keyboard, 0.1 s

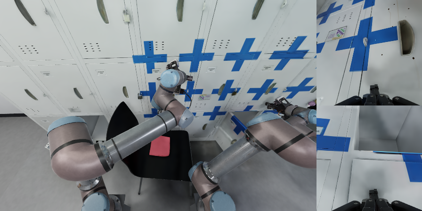R 851 747 691, -7 52 85, -100 1 -8, 0. L 155 468 677, 38 50 77, -92 9 39, 0. Camera 982, -2 73 68, 100 2 0

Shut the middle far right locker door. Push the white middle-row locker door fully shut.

R> w1
